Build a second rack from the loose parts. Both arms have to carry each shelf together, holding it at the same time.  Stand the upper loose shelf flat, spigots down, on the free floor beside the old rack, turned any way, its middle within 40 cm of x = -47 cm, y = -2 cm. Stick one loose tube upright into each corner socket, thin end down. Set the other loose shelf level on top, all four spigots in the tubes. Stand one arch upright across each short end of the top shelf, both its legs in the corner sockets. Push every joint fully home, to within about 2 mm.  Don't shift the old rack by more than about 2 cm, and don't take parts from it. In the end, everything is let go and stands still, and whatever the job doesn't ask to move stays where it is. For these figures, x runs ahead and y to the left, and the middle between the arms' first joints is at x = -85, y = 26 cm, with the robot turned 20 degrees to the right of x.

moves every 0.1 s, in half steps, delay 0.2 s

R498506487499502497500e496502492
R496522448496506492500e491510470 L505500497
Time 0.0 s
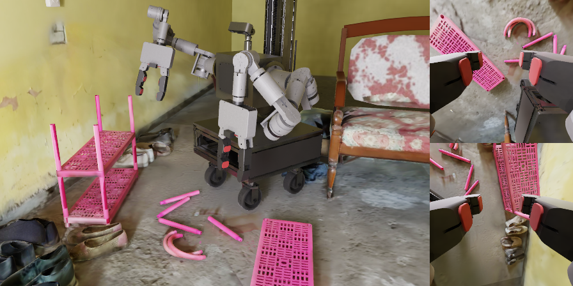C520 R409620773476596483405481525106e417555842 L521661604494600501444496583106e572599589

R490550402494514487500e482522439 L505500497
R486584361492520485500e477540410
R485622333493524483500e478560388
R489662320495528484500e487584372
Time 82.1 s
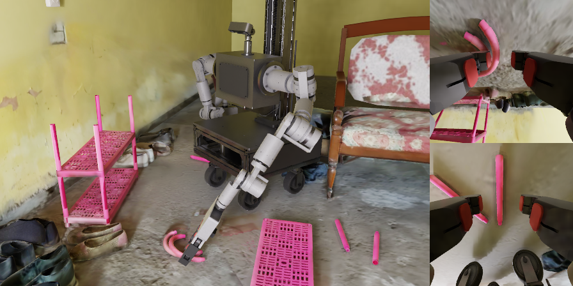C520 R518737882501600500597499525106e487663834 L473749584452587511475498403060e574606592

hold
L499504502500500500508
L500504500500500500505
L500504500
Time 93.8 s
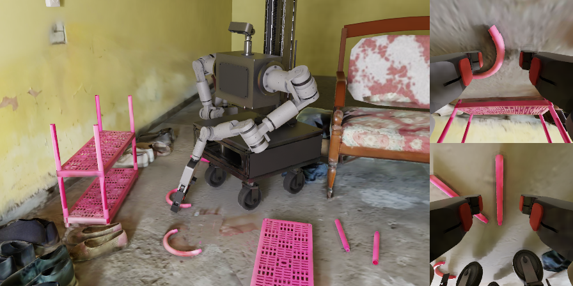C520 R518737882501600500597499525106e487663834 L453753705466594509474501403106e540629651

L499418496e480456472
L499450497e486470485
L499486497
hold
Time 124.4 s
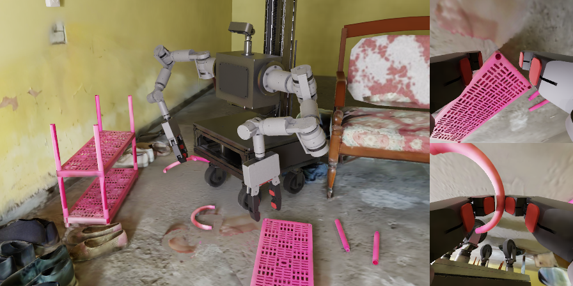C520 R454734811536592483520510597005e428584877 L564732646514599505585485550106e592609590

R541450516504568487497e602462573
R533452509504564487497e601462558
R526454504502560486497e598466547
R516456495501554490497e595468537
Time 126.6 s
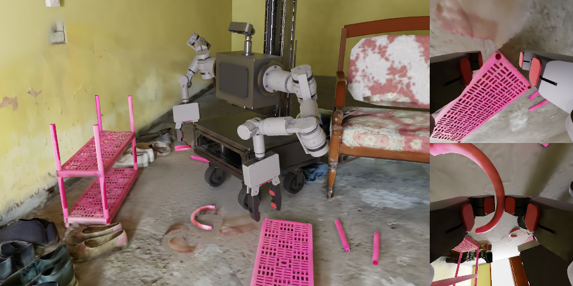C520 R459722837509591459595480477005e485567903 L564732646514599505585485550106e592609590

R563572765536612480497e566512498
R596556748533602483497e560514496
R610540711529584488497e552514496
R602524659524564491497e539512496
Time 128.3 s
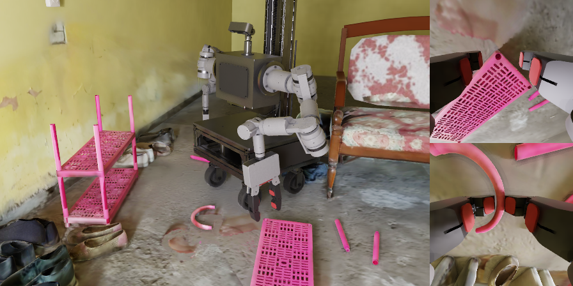C520 R483754918500600497504497400004e507581904 L564732646514599505585485550106e592609590

hold
hold
R500498500499500502540
R502498501500500500540
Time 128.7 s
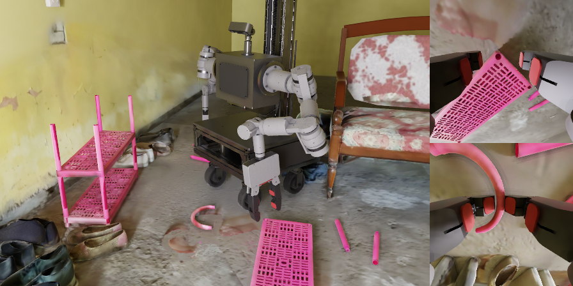C520 R482754918499600498504498400004e507581904 L564732646514599505585485550106e592609590

R502498501500500500540
R500498500500500500540
R500498500500500500540
R500498500500500500527
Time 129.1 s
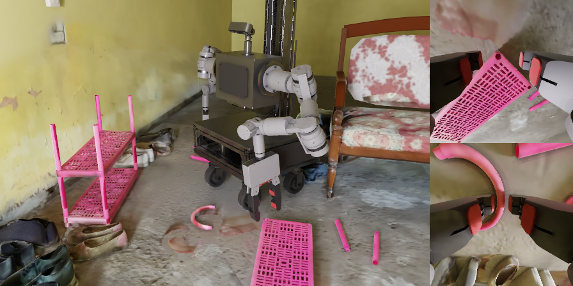C520 R483754919499600498504498400068e507581903 L564732646514599505585485550106e592609590

R500498500500500500511
hold
R500468500
R500436500
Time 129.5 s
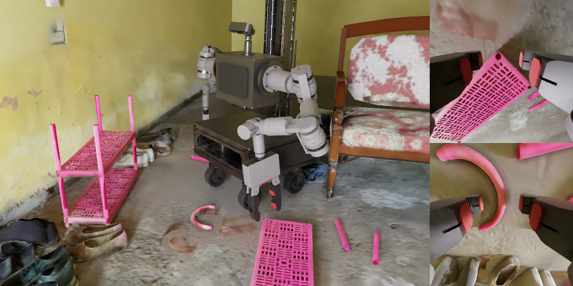C520 R483753920499600498504498400106e507580903 L564732646514599505585485550106e592609590

R501420503
R503416503
R504450501
R503486503
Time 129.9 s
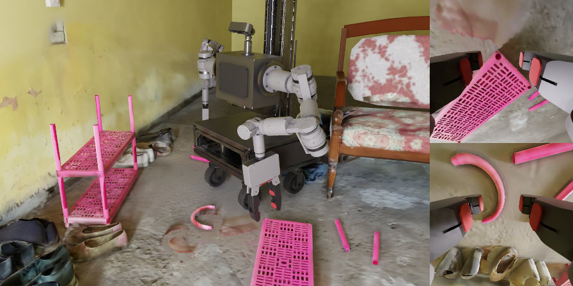C520 R482741919499600498504498400106e507570902 L564732646514599505585485550106e592609590

hold
hold
hold
hold
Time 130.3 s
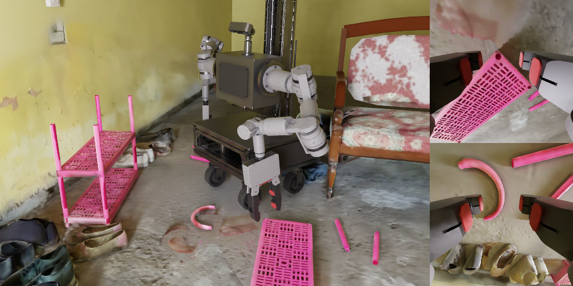C520 R483737920499600498504498400106e506565901 L564732646514599505585485550106e592609590

R494500494498496499500e496500501
R475500479496482499500e480502504
R452498459492466498500e459502510
R433498440490448497500e437504511
R425498414487432494500e418506511
R424498397484418491500e400510510
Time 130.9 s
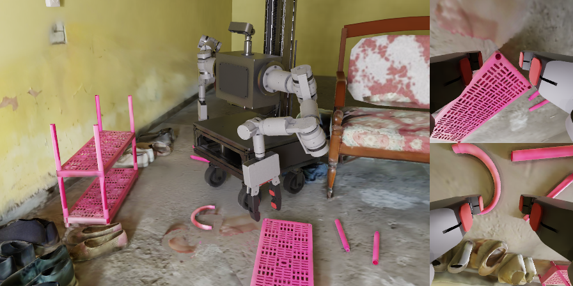C520 R476736914501600494521494402106e501565902 L564732646514599505585485550106e592609590

R431496383482406490500e386516503
R445494371480396489500e376518493
R462494364479388487500e365526481
R480494367478382484500e359534469
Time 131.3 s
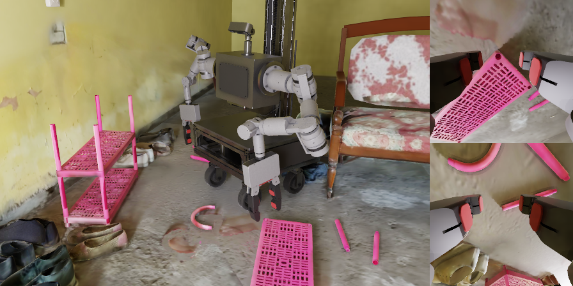C520 R461736891514598487573481435106e480568903 L564732646514599505585485550106e592609590

R493492372478376484500e358540452
R503490381478374484500e363546436
R512492392478376482500e369552424
R515494402480378485500e380556410
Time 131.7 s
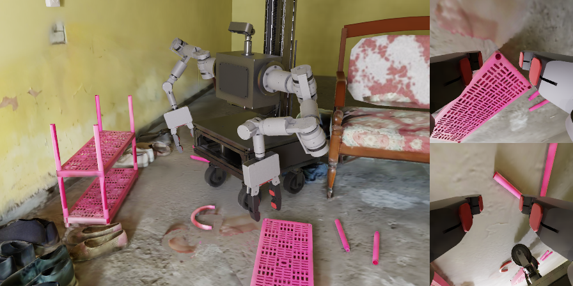C520 R456734864534594492593467517106e452575895 L564732646514599505585485550106e592609590

R506492405479380487500e394556400
R501494406478386489500e409560392
R501496408478394489500e428558392
R500496410480402491500e442556393
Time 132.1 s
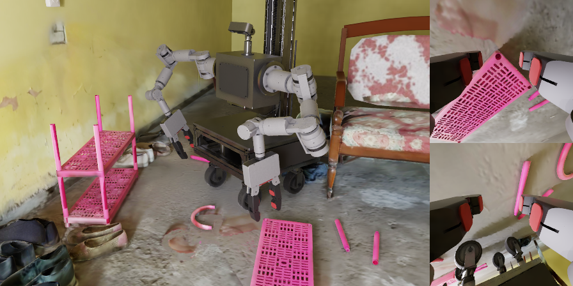C520 R458732843542590513540469586106e428586877 L564732646514599505585485550106e592609590

R500496410481412494500e458552398
R501496414482424496500e470546406
R501496420484436497500e480538418
R503496434488448498500e489532431
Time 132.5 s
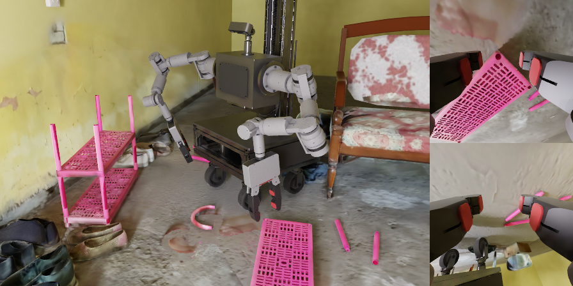C520 R457732824533590527474482595106e417598855 L564732646514599505585485550106e592609590

R504498449490464499500e493524449
R503498472494480500500e498512474
R499498489498492499500e499504489
hold
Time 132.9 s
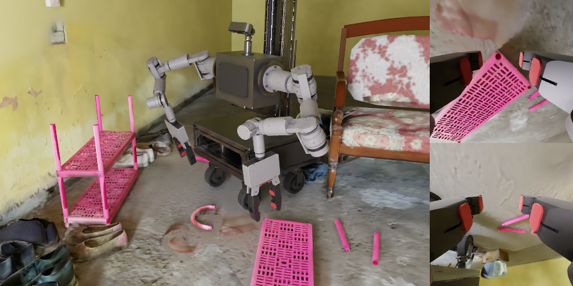C520 R458731811525593528444490582106e414603843 L564732646514599505585485550106e592609590

hold
hold
hold
R494506487497498501500e501504492
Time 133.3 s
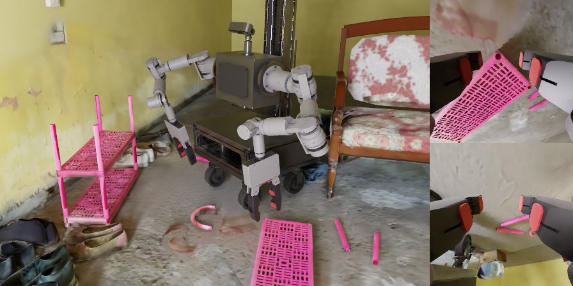C520 R458731811525593529442491581106e414604841 L564732646514599505585485550106e592609590

R480522451492492504500e499514472
R462538403485482508500e500528443
R452550350477472512500e506538418
R453556308470464513500e513546395
R466554274468460513500e526552380
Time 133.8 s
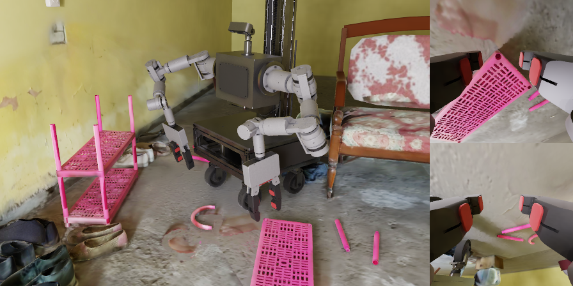C520 R452736797519595524435494576106e415608833 L564732646514599505585485550106e592609590

R486544252466456514500e543554369
R513530239466454514500e560552366
R539516244468456513500e577546367
R566502259471458512500e590538374
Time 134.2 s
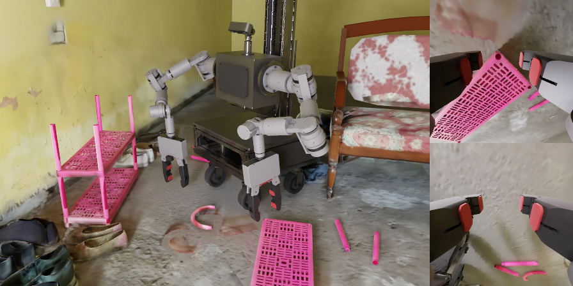C520 R446747750504600504416501554106e421618809 L564732646514599505585485550106e592609590

R583492283474460510500e595528388
R595484312479464508500e597518403
R594478348483468507500e592508418
R588476384485472506500e579502439
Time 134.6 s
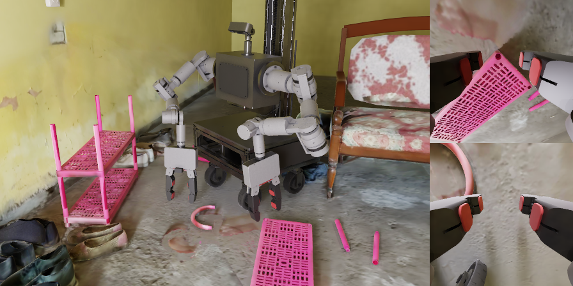C520 R459747701498599484403502526106e439625785 L564732646514599505585485550106e592609590

R568482419490480505500e558500458
R545488454495488503500e538498474
R518496485e513498492
hold
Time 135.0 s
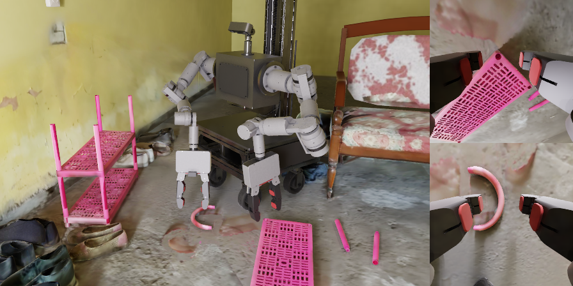C520 R475742679498597474400500508106e454626772 L564732646514599505585485550106e592609590

hold
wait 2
R496522499e505508504
R489562503e517520506
R487572506e516522507
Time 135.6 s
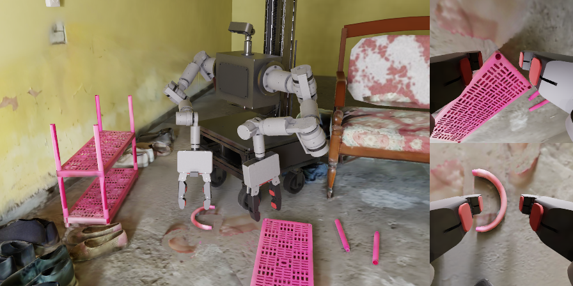C520 R476743678498597474400500507106e456626771 L564732646514599505585485550106e592609590

R494538504e507510504
R500508500
hold
hold
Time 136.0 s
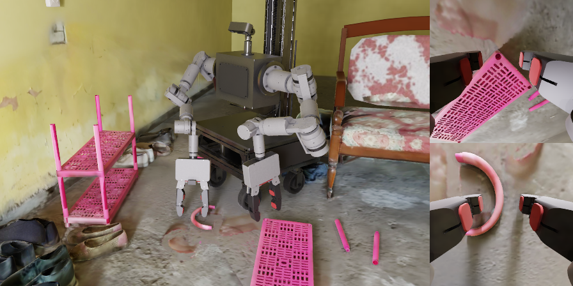C520 R473754680498597475400500508106e458629772 L564732646514599505585485550106e592609590

hold
R501502498
R500504500
R500504500
hold
